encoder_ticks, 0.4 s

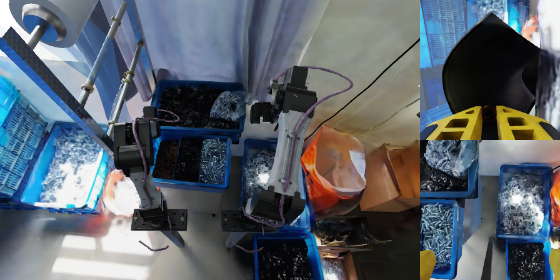R joints -14 78 97 -83 -6 -11, 276 -218 299, 45 1 -89, -2 -100 -2, 94. L joints 8 106 51 -14 -41 21, 336 328 25, 18 69 -70, -2 -71 -70, 12. Camera -172 -11 926, 50 -1 -87, 1 -100 1
1894,2934,3148,1102,1977,1926,94,2138,3251,2633,1885,1582,2292,12

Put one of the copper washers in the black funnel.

1894,2934,3148,1102,1977,1926,94,2141,3256,2634,1922,1580,2298,0
